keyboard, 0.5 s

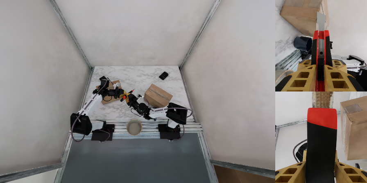R -83 749 380, -68 -10 73, -23 97 -9, 37. L -97 747 396, 96 29 5, 28 -96 8, 9. Camera 984, 1 87 49, 100 -1 0

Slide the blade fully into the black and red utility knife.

R> a4 r1 s5 q2 x37 L> a5 r2 s6 x9
